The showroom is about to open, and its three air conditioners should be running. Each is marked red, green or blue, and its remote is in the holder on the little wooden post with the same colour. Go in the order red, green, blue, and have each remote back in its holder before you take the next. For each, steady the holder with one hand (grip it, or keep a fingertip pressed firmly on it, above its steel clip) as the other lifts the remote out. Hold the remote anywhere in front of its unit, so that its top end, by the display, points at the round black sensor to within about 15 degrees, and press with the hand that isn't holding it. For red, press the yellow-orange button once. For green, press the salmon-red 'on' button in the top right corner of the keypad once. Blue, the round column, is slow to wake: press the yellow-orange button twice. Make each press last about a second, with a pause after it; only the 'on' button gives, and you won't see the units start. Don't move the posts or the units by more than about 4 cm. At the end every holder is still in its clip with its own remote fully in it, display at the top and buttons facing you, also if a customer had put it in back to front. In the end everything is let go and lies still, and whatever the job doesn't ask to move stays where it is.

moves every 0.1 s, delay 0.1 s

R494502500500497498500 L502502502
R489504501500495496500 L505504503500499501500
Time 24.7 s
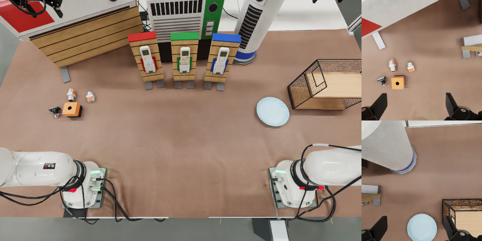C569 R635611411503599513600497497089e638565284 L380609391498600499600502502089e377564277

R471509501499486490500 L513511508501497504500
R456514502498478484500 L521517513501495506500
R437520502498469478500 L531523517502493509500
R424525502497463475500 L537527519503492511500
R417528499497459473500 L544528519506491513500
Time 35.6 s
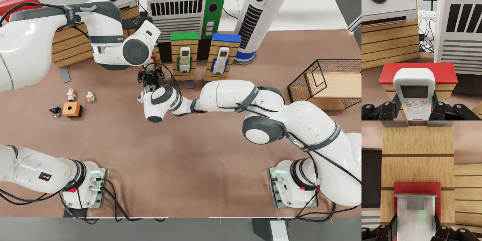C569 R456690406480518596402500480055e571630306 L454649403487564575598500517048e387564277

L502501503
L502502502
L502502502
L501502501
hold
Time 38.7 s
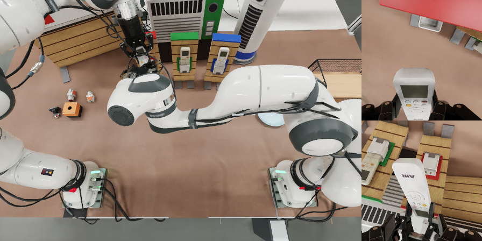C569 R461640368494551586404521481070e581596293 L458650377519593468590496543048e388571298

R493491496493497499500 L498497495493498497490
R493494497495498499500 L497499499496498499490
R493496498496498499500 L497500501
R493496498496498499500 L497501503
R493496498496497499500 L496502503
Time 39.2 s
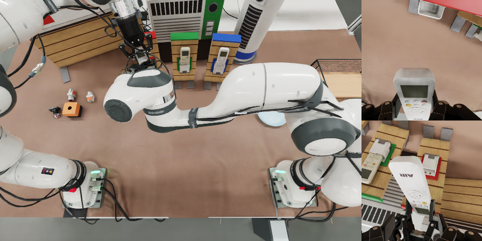C569 R461639368494553584404521480070e581595293 L459648375522590464590495542048e387572299

R493496498496497499500 L496502503
R493496499496498500500 L496502503
R494497500 L498502502
R495500501
R496504501
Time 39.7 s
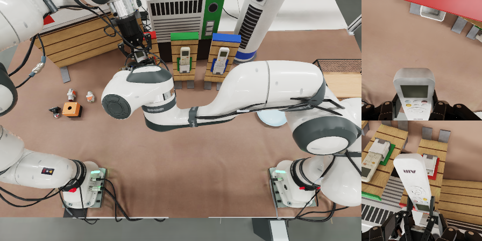C569 R460636367492556582405521477070e581595293 L457649376522590463590496544048e387572300

R497506501
R498505501
R499502500
hold
R500496499
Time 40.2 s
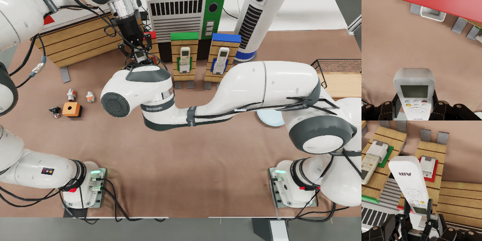C569 R459639368492557582405520477070e580596294 L458649376522590463590496544048e387572300

R500496499
R501497499
R501498500
R501498500
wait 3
R501499501501500499460
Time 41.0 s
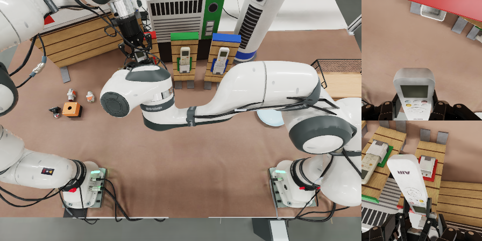C569 R459638367492557582405520477070e580597294 L458649376522590463589496545048e387572300

R502500502501500499460
R503501505501500500460
R503503508501500500460
R502505511501500500460
R501506514501500500471
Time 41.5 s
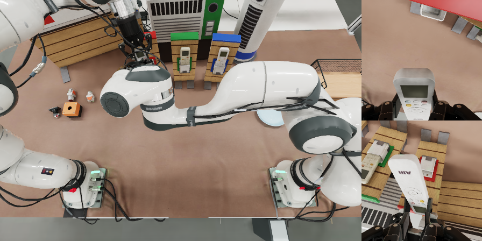C569 R459638368493557582405521478020e580597294 L458649376522590463589496545048e387572300

R498508516501499500480
R495509517501499501495
R492511516
R491511516
R491511513
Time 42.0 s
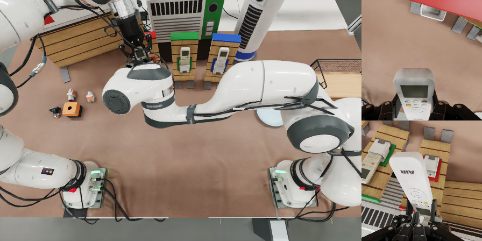C569 R460640371494556582405522479000e580597294 L458649376522590463589496545048e387572300

R491510512
R492509510
R492507509
R493505508
R493504508
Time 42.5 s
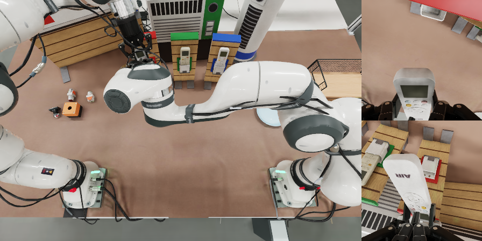C569 R460643373494557582405522478000e579599295 L458649376522590463589496545048e387572300

R493503508
R493503508
R493503507
R494504507
R496503505
R498502502
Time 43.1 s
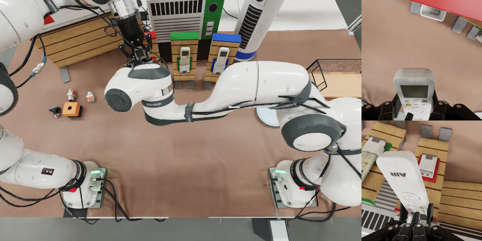C569 R458643375493556583405521477000e579600296 L458649376522590463589496545048e387572300

hold
R500499498
R500498498
R501499498
R501499498
R501499498
R501499498
R501499498
R501499498
R501499498
R501499499
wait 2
R502500500
hold
R502501500
R501502501
R501504501
R501505501
R501507502
R501509502
R501511503
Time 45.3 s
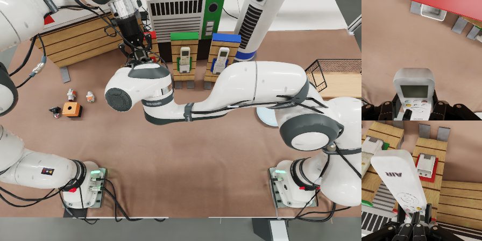C569 R458644375492556582405520477000e578601296 L458649376522590463589496545048e387572300

R500512504
R500510505
R500509505
R499507505
R499507504
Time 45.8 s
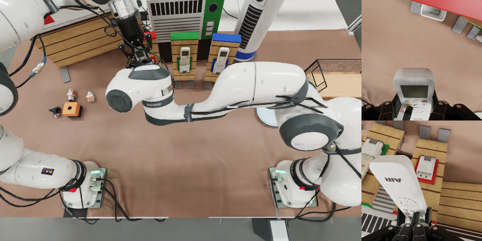C569 R458645375493556582405520478000e578601296 L458649376522590463589496545048e387572300

R499506504
R499506504
R499501503
R499496501
R501490497
R502484493
R504480489
R506476484
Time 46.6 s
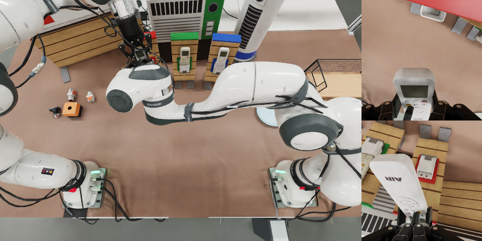C569 R458644375492556583405520478000e579600296 L458649376522590463589496545048e387572300

R507478483
R509482484
R511490487 L499502503502501502490
R512497489500501498500 L499504506505501504490
R517507491502503498500 L503506517516502510490
